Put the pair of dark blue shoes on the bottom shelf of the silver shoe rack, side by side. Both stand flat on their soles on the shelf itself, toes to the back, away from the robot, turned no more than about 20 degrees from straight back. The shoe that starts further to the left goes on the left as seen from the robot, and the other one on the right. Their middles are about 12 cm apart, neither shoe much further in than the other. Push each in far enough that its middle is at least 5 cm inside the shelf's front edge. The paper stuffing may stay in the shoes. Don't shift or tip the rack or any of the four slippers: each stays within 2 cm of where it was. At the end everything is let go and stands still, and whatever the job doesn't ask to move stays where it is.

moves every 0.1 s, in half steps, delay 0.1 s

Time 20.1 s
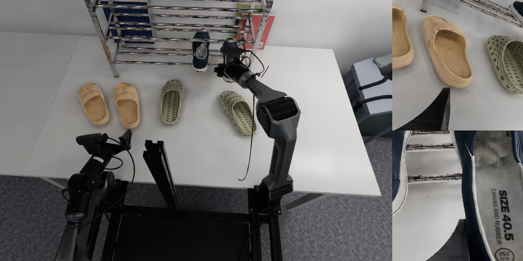C562 R540696429509575566600495493068 L430692343518538591593463497100

R488508583510488508490
R486506566510490508490
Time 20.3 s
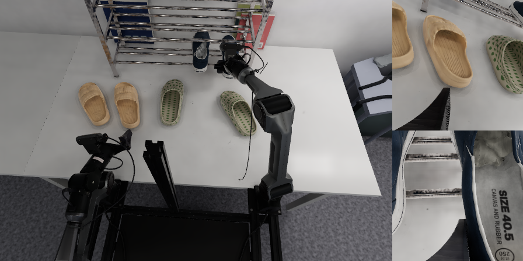C562 R540698435507575566600495495068 L430692343518538591593463497100

R487504553510492508490
R489504539507494509490
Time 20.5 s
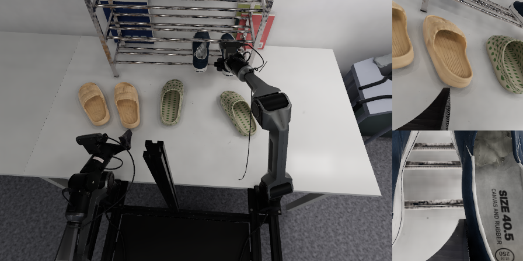C562 R540699439506574567600495497068 L430692343518538591593463497100

R489506532505494509490
R488506523505496509490
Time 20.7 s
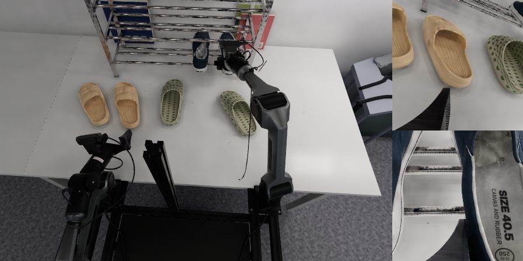C562 R540700440504574567600496498068 L430692343518538591593463497100

R491504518506496507490
R490502513506498507490
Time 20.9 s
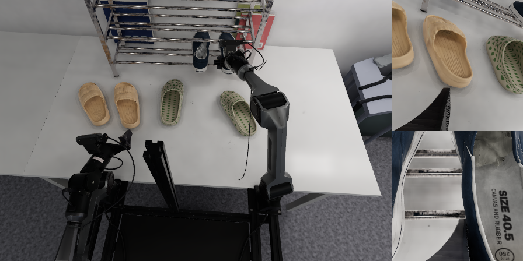C562 R539700441504574567600496498068 L430692343518538591593463497100

R490502513506498507490
R490502513506498507490
R490502513506498507490
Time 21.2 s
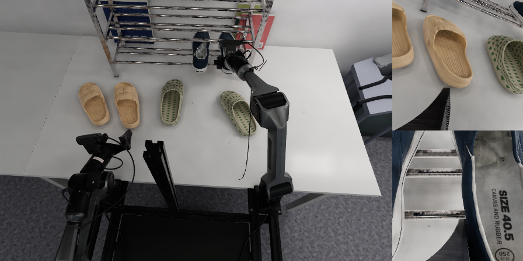C562 R539700441504574567600497498068 L430692343518538591593463497100

R491502511504498506490
R493500508502498505490
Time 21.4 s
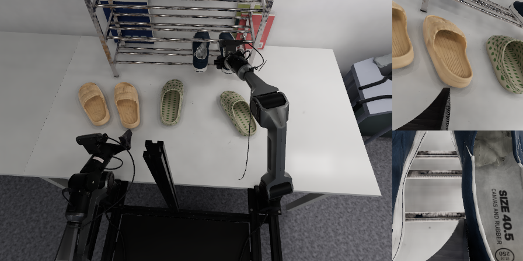C562 R539700442503573568600498498068 L430692343518538591593463497100

R496498505
R497498501
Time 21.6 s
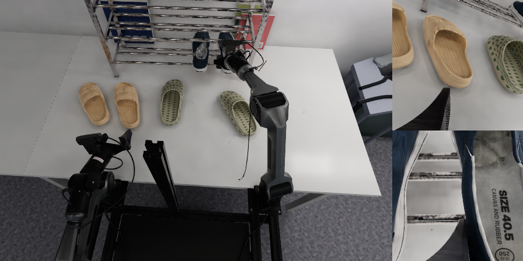C562 R539700442502573568600499498068 L430692343518538591593463497100

hold
hold
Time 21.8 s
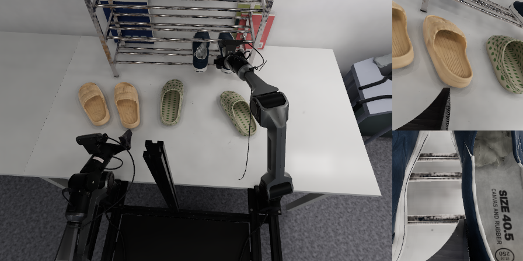C562 R539700442502573568600499499068 L430692343518538591593463497100

hold
hold
R498500499500500500520
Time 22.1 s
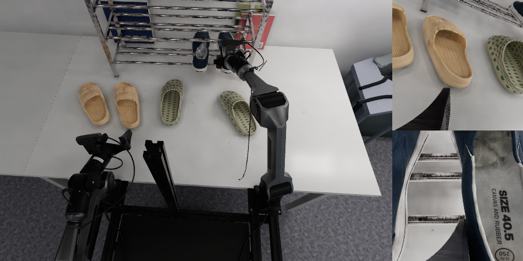C562 R539700442501573568600499499068 L430692343518538591593463497100

R500500500502500501520
R500500500500500500517
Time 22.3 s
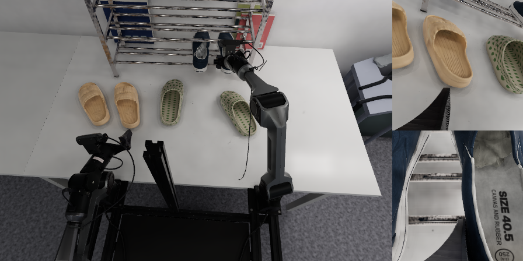C562 R538699443500571570600500500084 L430692343518538591593463497100

R505508493
R506516490494502498500
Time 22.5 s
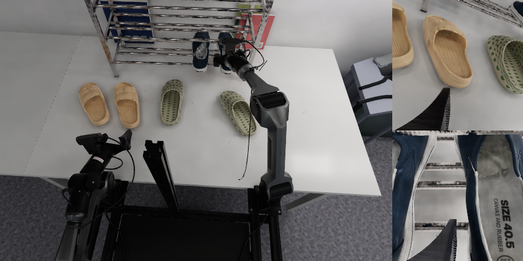C562 R538698444500571571600501500087 L430692343518538591593463497100

R506516490494502498500
R506516491494502498500
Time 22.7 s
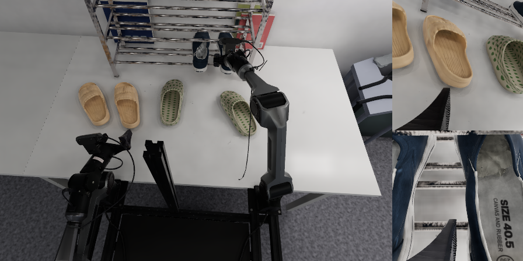C562 R538698443500571570600500500087 L430692343518538591593463497100

R508488480
R508462469498502495500
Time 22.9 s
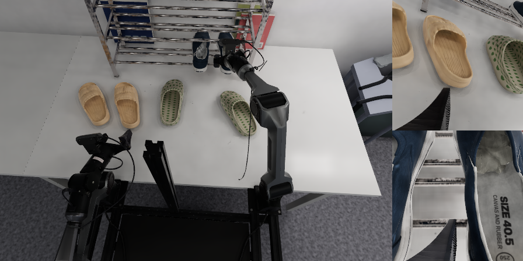C562 R539698442501572569600499499087 L430692343518538591593463497100

R504442432
R500434405
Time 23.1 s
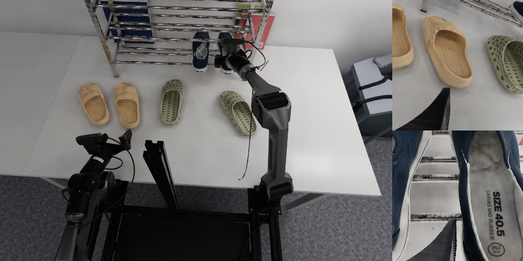C562 R540694438502572569600498498087 L430692343518538591593463497100

R494448394
R491462399499500502500
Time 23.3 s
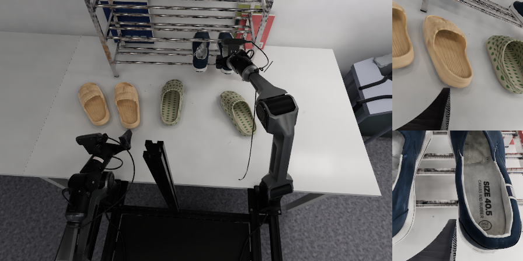C562 R539688427503572569600498498087 L430692343518538591593463497100

R495476422
R494484441
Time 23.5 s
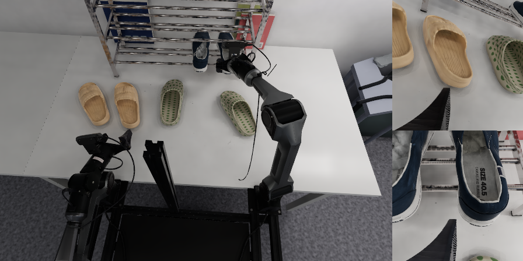C562 R539685420502572569600498498087 L430692343518538591593463497100

R496492468
R497498486
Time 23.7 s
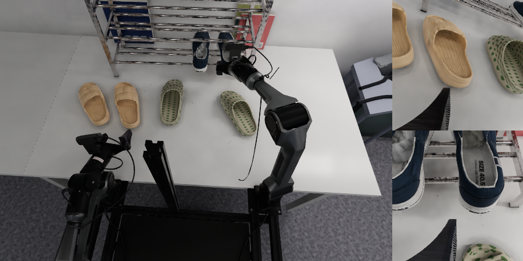C562 R539684418502572569600499498087 L430692343518538591593463497100

R498502495
R497504497
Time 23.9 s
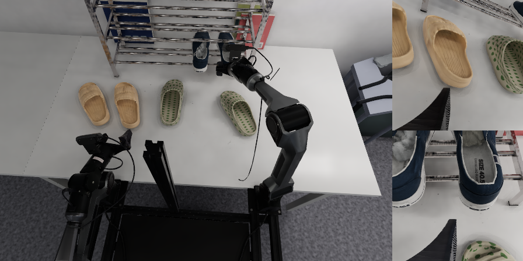C562 R539684418502572569600499498087 L430692343518538591593463497100

R499504497
R496502498
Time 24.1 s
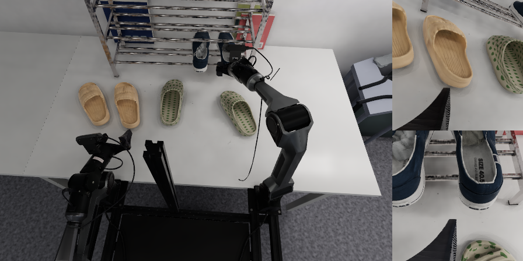C562 R539684418502572569600499498087 L430692343518538591593463497100

hold
hold
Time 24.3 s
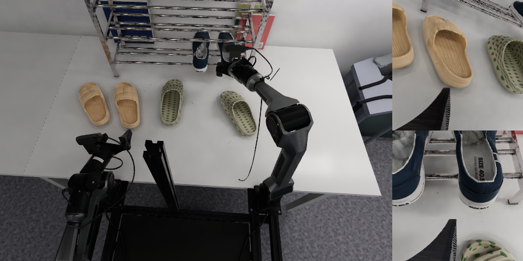C562 R539685417502572569600498498087 L430692343518538591593463497100

hold
hold
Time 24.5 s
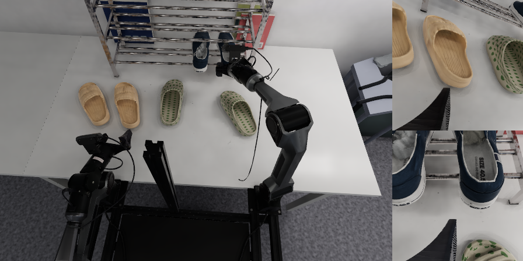C562 R539685417502572569600498498087 L430692343518538591593463497100

hold
hold
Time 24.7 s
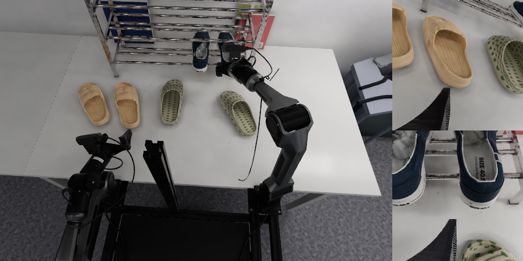C562 R539685417502572569600498498087 L430692343518538591593463497100

hold
hold
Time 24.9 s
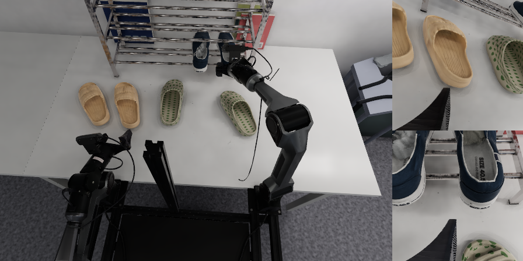C562 R539685417502572569600498498087 L430692343518538591593463497100

hold
hold
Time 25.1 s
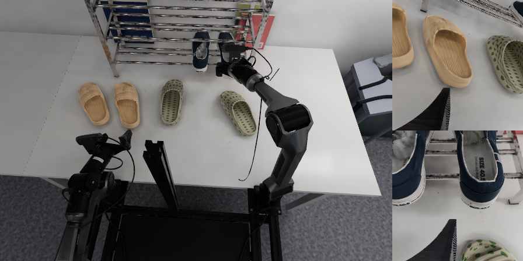C562 R539685417502572569600498498087 L430692343518538591593463497100

hold
hold
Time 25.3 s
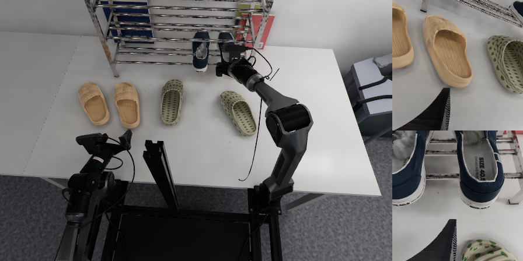C562 R539685417502572569600498498087 L430692343518538591593463497100

hold
hold
